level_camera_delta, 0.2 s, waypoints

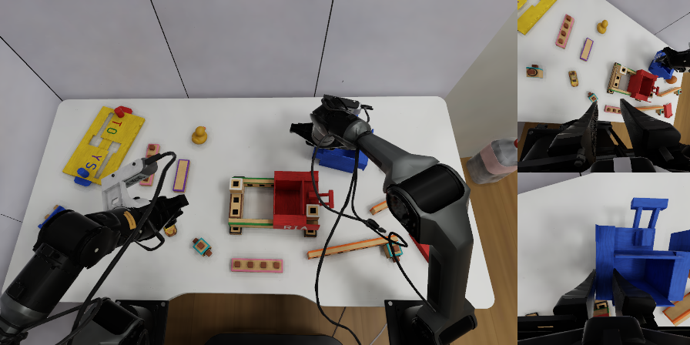R 137 786 428, 7 97 25, 96 0 -29, 26. L -201 612 182, 23 89 40, 87 -37 32, 38. Camera 854, -3 92 40, 100 4 0

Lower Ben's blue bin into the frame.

R498484498500497500474 L505503503500509501499
